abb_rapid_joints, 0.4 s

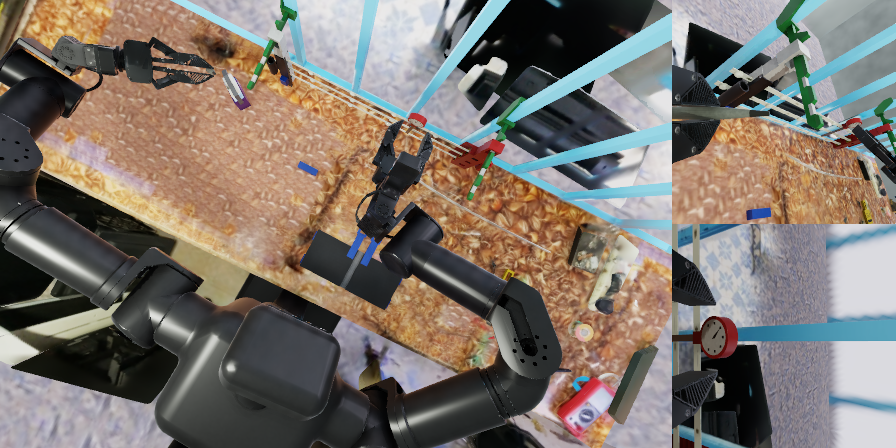R joints 67 -152 -52 -122 -115 -29 -70, 561 -18 232, 90 8 -42, 8 -100 -2, 60. L joints 23 110 -28 -72 85 -63 -56, 432 461 232, 51 -74 -44, -85 -34 -41, 12. Camera 295 32 996, -1 -1 -100, 52 -86 0
T_ROB_R: MoveAbsJ [67.5,-152.2,-51.8,-122.2,-114.6,-29.0,-69.8], vmax, fine, tool0;
T_ROB_R: g_MoveTo 60.0;
T_ROB_L: MoveAbsJ [23.4,110.2,-27.5,-71.7,84.8,-62.9,-56.3], vmax, fine, tool0;
T_ROB_L: g_MoveTo 11.5;

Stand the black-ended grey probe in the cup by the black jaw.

T_ROB_R: MoveAbsJ [66.1,-152.9,-50.2,-122.8,-115.4,-30.5,-69.5], vmax, fine, tool0;
T_ROB_L: MoveAbsJ [25.4,108.4,-22.0,-73.7,89.9,-57.8,-59.2], vmax, fine, tool0;
T_ROB_L: g_MoveTo 0.0;
